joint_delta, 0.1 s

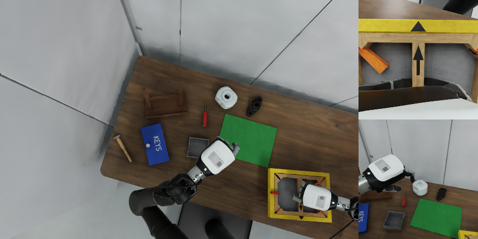R joints -67 -68 99 -14 -52 -25 -25, 295 -169 82, -19 4 -98, -19 98 7, 17, tips -53 133 169, -50 169 165, -38 120 98, -57 127 97, -78 130 93. L joints -22 47 6 -47 35 4 -52, 386 202 277, 29 -32 -90, 55 -72 43, 44, tips 64 119 172, 59 184 165, 42 123 105, 60 125 99, 80 126 100. Camera 303 350 1218, 14 4 -99, 27 -96 0

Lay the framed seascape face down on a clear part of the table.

R498471551497416534445483t500500500 L500500500500500500500506i500499500
